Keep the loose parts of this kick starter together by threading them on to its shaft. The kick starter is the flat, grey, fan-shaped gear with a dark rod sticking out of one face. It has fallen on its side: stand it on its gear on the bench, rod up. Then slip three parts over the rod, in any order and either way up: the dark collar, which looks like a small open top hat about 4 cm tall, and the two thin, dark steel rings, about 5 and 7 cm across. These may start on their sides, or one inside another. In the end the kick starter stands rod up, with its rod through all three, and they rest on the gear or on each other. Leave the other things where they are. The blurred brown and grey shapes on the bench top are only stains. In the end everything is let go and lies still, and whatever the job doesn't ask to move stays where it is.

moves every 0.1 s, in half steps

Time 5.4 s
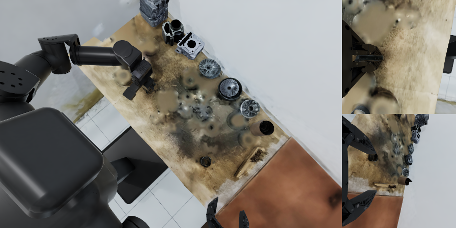C579 R559673197536559572590499456103e454653147 L467726328499600500419499559013e389643332

L526454475492488499490
L544454458487476500490
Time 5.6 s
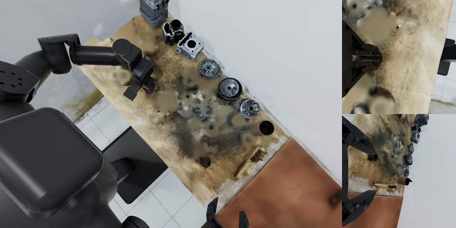C579 R559673197536559572590499456103e454653147 L468722326498600498417500556013e389643332

L567466427480468498490
L581478406475462497490
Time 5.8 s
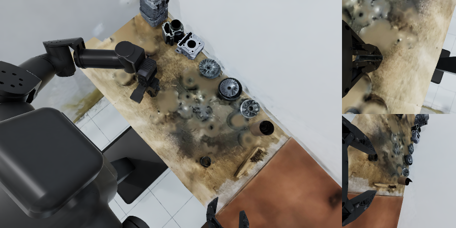C579 R559673197536559572590499456103e454653147 L477718317500599490409504541013e393646329

L584486394472460499490
L586486392472460499490
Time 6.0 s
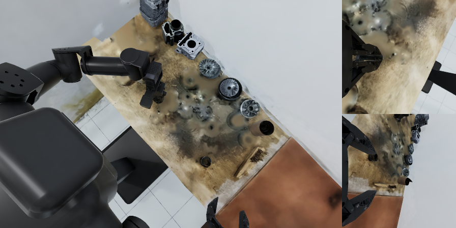C579 R559673197536559572590499456103e454653147 L485717307502598480404507526013e398651324

L588486391472460499490e551530458
L586486392472460499490e550528456
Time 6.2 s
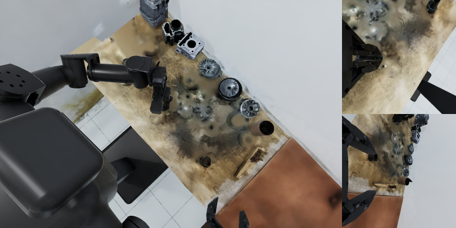C579 R559673197536559572590499456103e454653147 L493716297505596471401509510013e403654319

L586486395473460498490
L587486394470458498490
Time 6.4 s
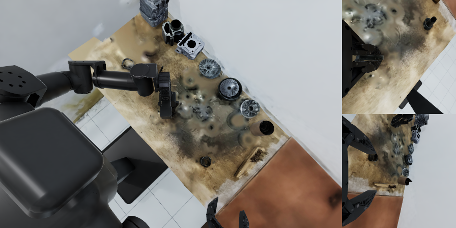C579 R559673197536559572590499456103e454653147 L502715287511592463401509494013e408657314

L583486395472460499490
L581486399473462498490
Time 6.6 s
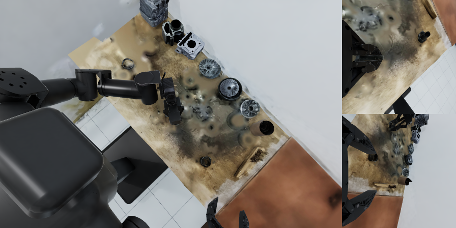C579 R559673197536559572590499456103e454653147 L510714277517589457403508478013e413660307

L566490416476468498490e536512455
L550498433482476499490e529504469
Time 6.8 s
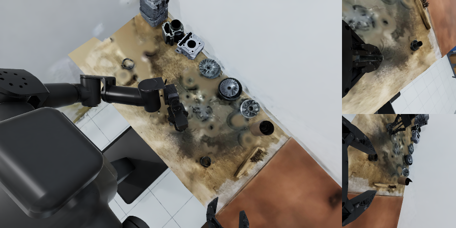C579 R559673197536559572590499456103e454653147 L516714269522585452406506467013e416661302

L536506459490484500490
L530508464490488500490
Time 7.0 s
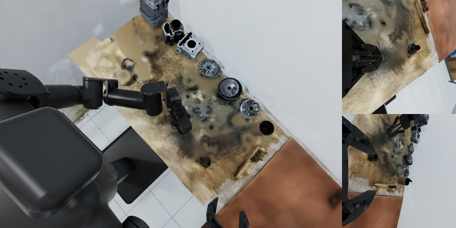C579 R559673197536559572590499456103e454653147 L520715265525583451408505462013e418662299

L517520476493492501490
L509526488e503496508
